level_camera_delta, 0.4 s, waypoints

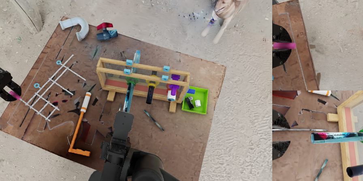R -64 795 164, -3 88 48, 97 14 -20, 25. L -454 786 319, 0 100 0, 56 0 83, 13. Camera 845, 0 92 39, 100 0 0

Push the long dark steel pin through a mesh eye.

R485505496497499498499 L501500501500500500487
